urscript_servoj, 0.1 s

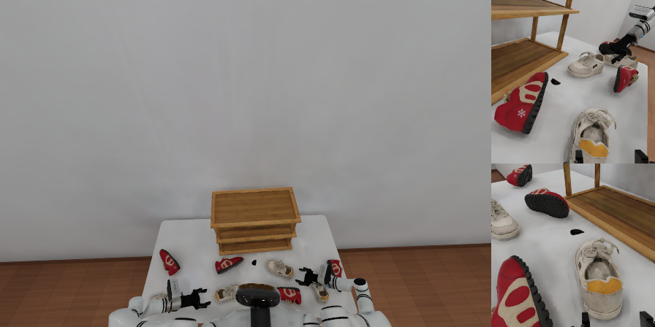R joints 1 89 -101 -47 117 68 -113, 286 -278 55, 40 68 -62, 86 -50 0, 61. L joints -9 -68 155 54 6 68 -48, 202 238 109, 22 -83 -51, -89 -38 24, 62. Camera -85 46 1366, 70 -4 -72, -6 -100 -1
servoj([0.0259, 1.5566, -1.7548, -0.8209, 2.0375, 1.1870, -1.9734]) # right
rq_move(4) # right
servoj([-0.1514, -1.1837, 2.7123, 0.9419, 0.1075, 1.1940, -0.8322]) # left
rq_move(2) # left

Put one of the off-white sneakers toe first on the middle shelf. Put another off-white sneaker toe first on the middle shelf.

rq_move(2) # right
servoj([-0.2827, -1.2408, 2.7205, 0.7889, 0.2210, 1.2234, -0.6915]) # left
